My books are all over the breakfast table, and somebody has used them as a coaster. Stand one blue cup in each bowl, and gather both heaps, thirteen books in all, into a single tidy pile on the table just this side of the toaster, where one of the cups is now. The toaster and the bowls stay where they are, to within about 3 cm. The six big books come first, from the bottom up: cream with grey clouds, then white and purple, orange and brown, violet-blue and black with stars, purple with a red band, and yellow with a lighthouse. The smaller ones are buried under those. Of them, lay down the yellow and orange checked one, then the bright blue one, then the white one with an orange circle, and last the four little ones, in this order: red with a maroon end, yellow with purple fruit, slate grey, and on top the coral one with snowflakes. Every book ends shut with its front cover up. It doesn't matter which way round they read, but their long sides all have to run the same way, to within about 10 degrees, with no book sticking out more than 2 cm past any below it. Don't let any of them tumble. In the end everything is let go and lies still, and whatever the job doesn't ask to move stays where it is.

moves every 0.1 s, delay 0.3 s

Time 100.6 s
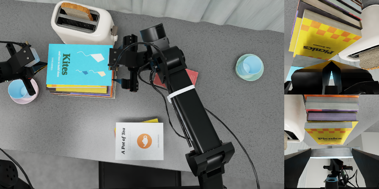C584 R473682290423564501498499400084 L420684292563570534453499588000

R475509492502494510500 L534505498502505483500
R480501494502495508500 L528496497501504485500
R487496497502496506500 L519493497500503489500
R495500500501498503500 L511496497499502493500
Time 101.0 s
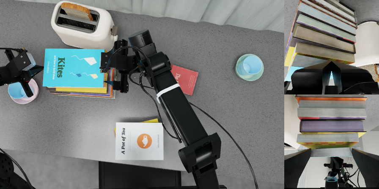C584 R470696290423564500497497400084 L417698292564569535452500588000

R504502501501499502500 L501497497500501495500
R512504503500501500500 L492498497500500497500
R513496504 L490492498
R512484506 L491486499
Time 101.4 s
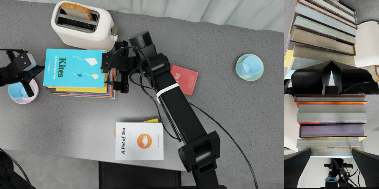C584 R470697290422563500498496400084 L417698293565567535453500588000

R506485504503500501500 L496488498
R501491503503500502500 L502494496
R499496503 L503498496499500497500
R499497503 L503498497
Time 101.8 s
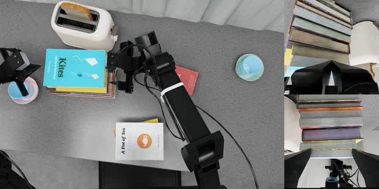C584 R474695290423564500496495400084 L413695293565567536452499588000

R499496503 L503498497
R499496503 L502497498
R498497502 L502497498
R499498502 L501498498
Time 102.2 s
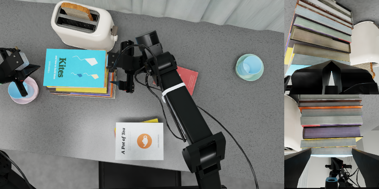C584 R474695290422563500496496400084 L414695293566567535452500588000

hold
hold
hold
hold
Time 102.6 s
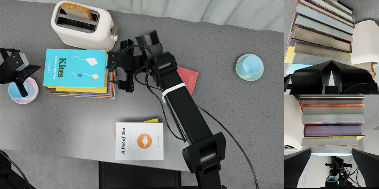C584 R474694290422562501497497400084 L414695292567566535452502588000

hold
hold
hold
hold
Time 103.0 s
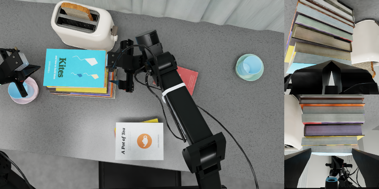C584 R474694291422562501497497400084 L414695292567566535452501588000

R500490499498500500500 L500490500
R500481497497500500500 L500480499
R507470486497500500500 L508467489500502500500
R515466476497500499500 L516461478500503500500
R528484463 L531484463500505500500
R537509454500499499500 L542511453500507500500
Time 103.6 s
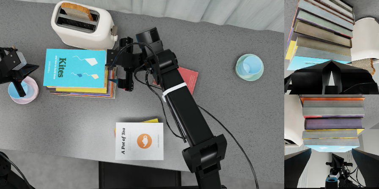C584 R474688289422562499497495400084 L414688291567566535453501588000

R541529452 L545529451500508501500
R540530454502499499500 L543530454502508502500
R539527454504499499500 L541529455503508502500
R539527454504499499500 L542529455503508502500
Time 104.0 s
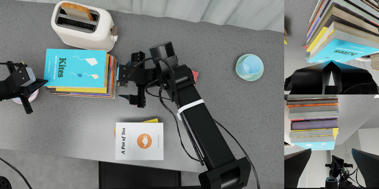C584 R488688272423564497497491400084 L430688273571565528460505591000

R539528453504498499500 L542530455502507502500
R539528453503498500500 L542529456502507502500
R539528452503498500500 L541530456502506502500
R539528451502498499500 L541530456502506502500
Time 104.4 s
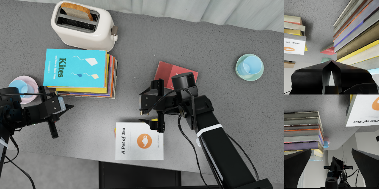C584 R503699253424565498497493400084 L448698254573565521470503595000

R535525455502498499500 L537527461502505502500
R532522458502498500500 L534524465502505502500
R524516468503498500500 L525518477502503502500
R517512476502498500500 L517514485
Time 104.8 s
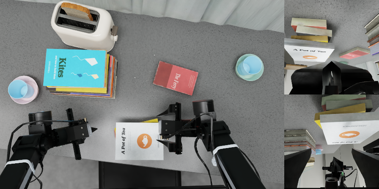C584 R519710235425566498497493400084 L465709234575565513480503598000

R508506487 L507507497
R503502493 L502503502
R500500495 L499501505
R500500496 L499501503
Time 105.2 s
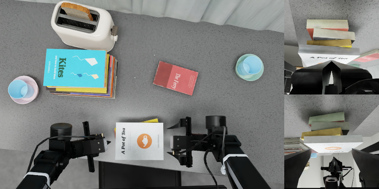C584 R526715227425566499498496400084 L473715226575565510484503599000

R500500496 L499501502
R500500496 L499501502
R500500496 L499501502
R500499498
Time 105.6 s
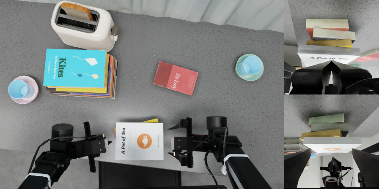C584 R526715227425566499499496400084 L473715227575565511483502599000

R500499499
hold
hold
hold
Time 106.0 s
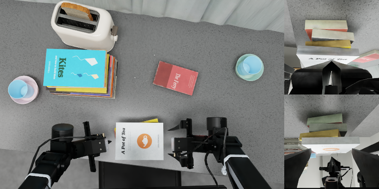C584 R526715226425566498499495400084 L473715227574566512483501599000

R498509502501500500500 L501509502501500500500
R497519503 L503517503
R493521503 L506520502
R490518502 L509517501
R487508501501500502500 L512507499501501497500
R487500501500500504500 L514499498500502495500
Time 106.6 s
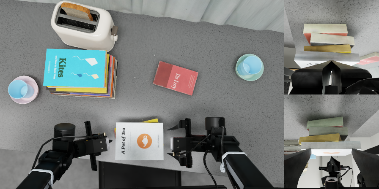C584 R525720226424565498499496400084 L474720227574566512483501599000

R485490499499499508500 L517489495500505492500
R480483496499497513500 L522481491500508487500
R480466498499497513500 L521464491499509487500
R480450499498497512500 L521448492498509487500
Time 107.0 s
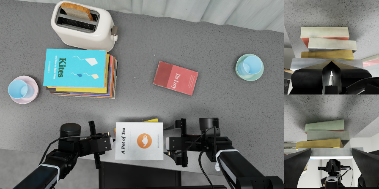C584 R523722226424565498499496400084 L476723228574566513482500598000

R481437502499497513500 L521435495499509486500
R481435501498497513500 L521433494498509485500
R480433502498497514500 L521432493498509485500
R480433503498497514500 L521430493499509485500
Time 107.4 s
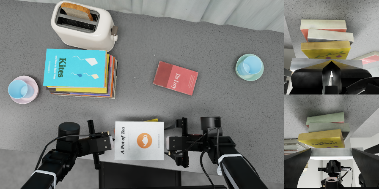C584 R523712228425566498499496400084 L476713230573568513482500598000

R475434509499497514500 L517431499499509484500
R469434516501497515500 L512432505499508484500
R456446528501497516500 L501445517499506483500
R445458537501496517500 L492456526499504481500
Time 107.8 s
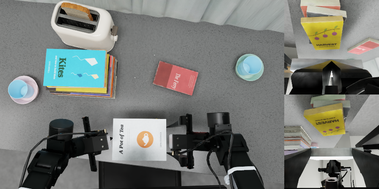C584 R522694231425566497499495400084 L475694233572568514482500598000

R437469542501495517500 L486469533499503481500
R434472543502495517500 L485473537499502481500
R433474543501495517500 L485475539500501481500
R432474541501494517500 L486475539500500480500
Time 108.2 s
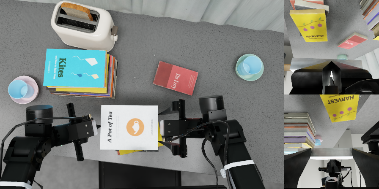C584 R510685245424565498499496400084 L463685246572568517477500597000

R432475539501494516500 L487475540500500480500
R432475538501494516500 L489475540499500480500
R431476537501493516500 L490475541499499480500
R431477536501493515500 L491475541499499480500
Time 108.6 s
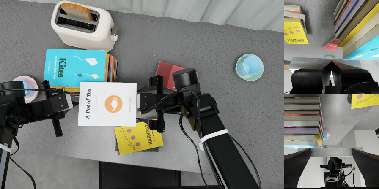C584 R493684263421561499498496400084 L446684265571567522470500595000

R430479534502493514500 L493477543500499480500
R429481533502493513500 L494478544501499480500
R443497518502492512500 L508494529501501480500
R458514502502492510500 L522509513500503480500
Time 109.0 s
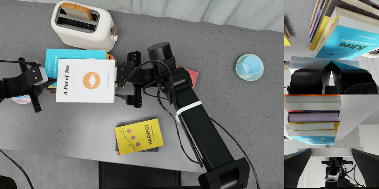C584 R475682282417556500498496400084 L429684284570566528464499593000

R473516494501494507500 L528509503500504483500
R480508494501495505500 L525501501501503486500
R488501497501497504500 L517495500501502489500
R495501500501499503500 L508498499500501493500
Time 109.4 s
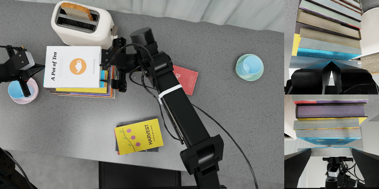C584 R467690290416554499498495400084 L421692292570565530460501592000

R503501501501500502500 L499499499500501495500
R511503503500501500500 L490500500500500497500
R512496504 L488495500
R512490505 L490490500
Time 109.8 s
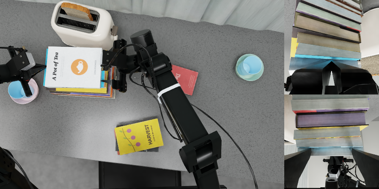C584 R467692290415553498498493400084 L421692292572563530461500592000

R505491504 L495493499
R500494503 L501499498
R498498502 L501503498
R498500502 L501502498
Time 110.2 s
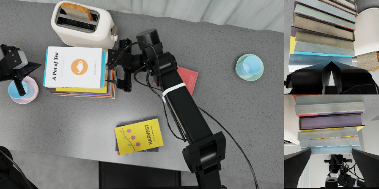C584 R472690290416554499496492400084 L417688293571563532460499592000

R498499502 L501502498
R498499502 L501502499
R498499502
R499500502
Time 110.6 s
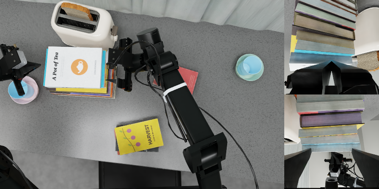C584 R472689290416554498497492400084 L417689293572562531460500592000

hold
hold
hold
hold
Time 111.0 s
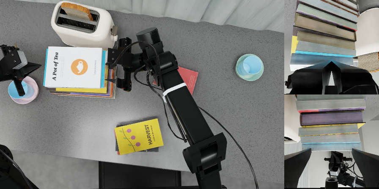C584 R471689291416554499497493400084 L417689293572562530460501592000

R503492500500501499477 L503491500
R505483500499501499477 L505481499
R526481495499502498486 L526481498499502502500
R545485490499503497500 L547484497499503503500
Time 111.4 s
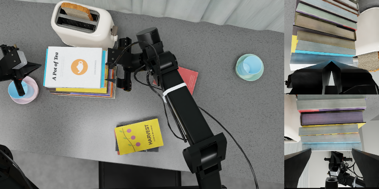C584 R471689291416554499497493400074 L417689293573562531460501592000

R564493489499505496500 L566492498499505506500
R570499487499505496500 L570498499498505507500
R571501484500505496500 L569500499498504508500
R570500484501504496500 L568500499498503508500
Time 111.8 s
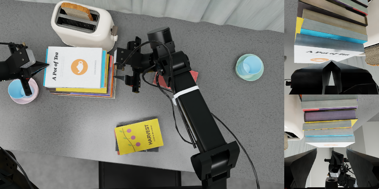C584 R485682289418557503492493401061 L433683291573563526465502594000

R569499484501504495500 L569499500499503508500
R568499483502504495500 L569499500500503508500
R568500482501504495500 L569499499500503507500
R569501482500504495500 L569497500500503507500
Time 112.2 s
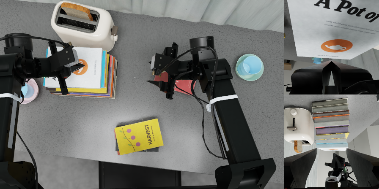C584 R513682285421561509484495401061 L461683291569570517473503596000

R569502482499504495500 L569498501500503507500
R568501481498505495500 L569502499499503508500
R562512484498504496500 L564515500499502508500
R557524487498503496500 L558528502499501507500
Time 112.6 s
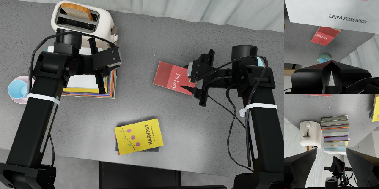C584 R540682281426566517477499403061 L490682290565575512481501598000

R534548495498501498500 L534552508499500505500
R515564502 L513566513500498503500
R501573508 L500572519502497502500
R499573510 L498572521503498501500
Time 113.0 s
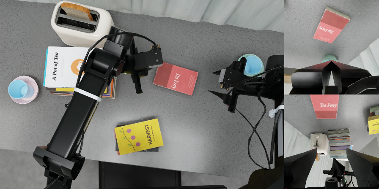C584 R562691277431569520471499404061 L513692289561579505487503599000

R500566509 L500565519503499500500
R500560508 L501560515503499500500
R499545506 L501543513503499500500
R499533504 L501530511504500500500
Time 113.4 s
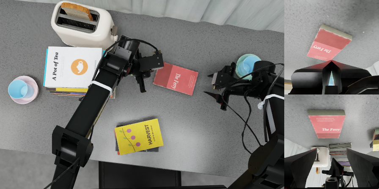C584 R562718281430569519473499404061 L512720294559581505485504599000

R499515502 L501513509504500500500
R499505499 L501503507503500500500
R499500497 L500499506
R499500497 L499500504
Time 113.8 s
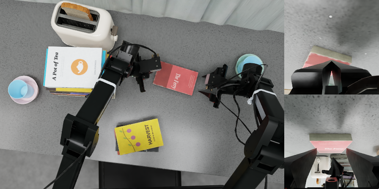C584 R562732283431569520473500404061 L512734296559581506485504599000

R498500497 L499502503
R498500497 L499502503
R499500498 L499501502
R499500498 L500500502
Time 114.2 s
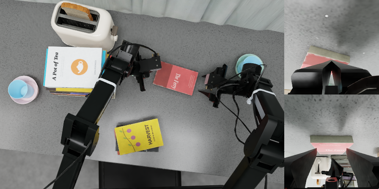C584 R562732283431569520473500404061 L512733297559580507485503599000

L500500502
hold
hold
hold
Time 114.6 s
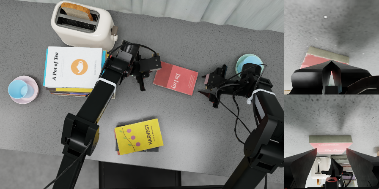C584 R562732283431569519473499404061 L512733297559581507485502599000

R499509501 L502509500
R498519503 L503518500501499500500
R494523503 L507523498
R491519505 L510521496
R489509505 L514510494499501498500
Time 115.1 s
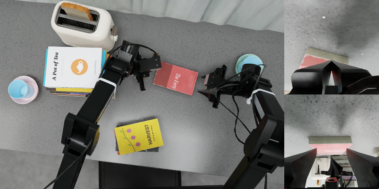C584 R561735283430569518473498404061 L512736298559580508485501599000

R488503503501500502500 L515502493499502497500
R488497503502499503500 L517495491498503495500
R486494504502498505500 L522491488498505493500
R480490504503497507500 L531488483497507491500
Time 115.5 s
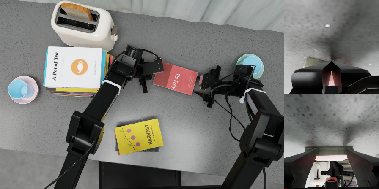C584 R558740283430569519472498404061 L515742296558581508485501599000

R474487504504496510500 L539484477497510488500
R472476502504496511500 L542472474497511487500
R470466501504495512500 L545460472497511485500
R470449498504495512500 L543442469497511485500
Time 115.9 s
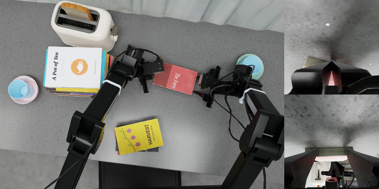C584 R558740284431569519471498404061 L515742296558581508485501599000

R471437496504496512500 L543428467497511485500
R472432494504496512500 L543423465497511485500
R473433493503496512500 L543424464497512485500
R473434491502496512500 L542426462496512486500
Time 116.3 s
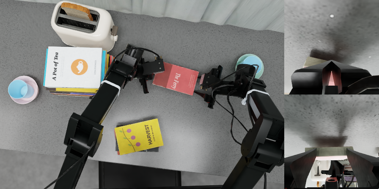C584 R558729282431569519472498404061 L515732295558581508484501599000

R473434491502496513500 L541426461495512486500
R473433492503496512500 L541426462496512486500
R474432493503496512500 L541425462496511485500
R471431494504496512500 L537424464497511485500
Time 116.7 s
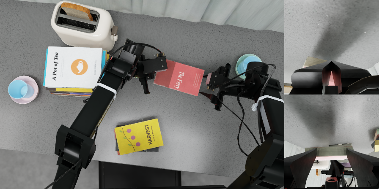C584 R558709279431570519471497404061 L515712292558581508484502599000

R468431495504496513500 L534423464497511484500
R450440500505494514500 L516432468497509483500
R433448505505493515500 L498441473497508482500
R416461510505491516500 L480457479497506481500
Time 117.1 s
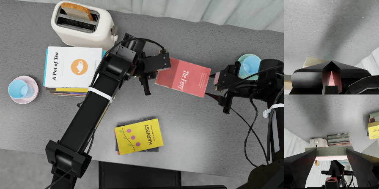C584 R557690276431570519471498404061 L514692289558581509484501599000

R410469511506490517500 L475469482497506480500
R408473511505490518500 L473474484498506479500
R408473510504490519500 L473474486498505479500
R408473508503489519500 L473472487499505479500
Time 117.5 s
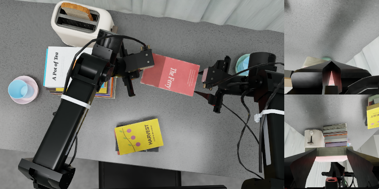C584 R539682278429569516477498403061 L495683288558580514477500597000

R408473507502488519500 L473472488499504479500
R408474505501488518500 L472473488499504478500
R408474504501488518500 L472474490500504478500
R409474502501488517500 L473473491500503478500
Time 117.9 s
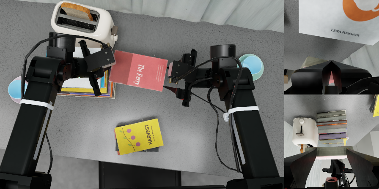C584 R514681282424565511483497402061 L469682290560578520468500595000

R409475501502488516500 L474473493501502479500
R409475500503487515500 L473474496501501479500
R409476500504487515500 L473476498502501479500
R424490497504488514500 L487489498502502479500
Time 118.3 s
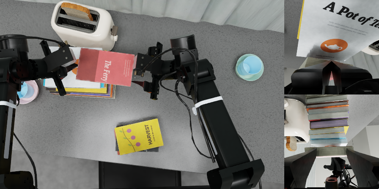C584 R488679286420560505489493401061 L444680291561575526460500592000

R439504493504489512500 L502503498502503480500
R463509493503492509500 L517506499501504483500
R477505493503494507500 L523502499501504486500
R488499496503496505500 L520495499502503489500
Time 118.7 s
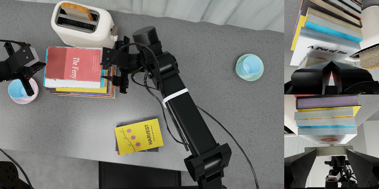C584 R467683289417555501495493400061 L423684291561573531454500589000

R496500499502498503500 L511496499501502492500
R504501500501499501500 L502496499500501495500
R512502502500500500500 L492497499500500497500
R513493503 L489492500
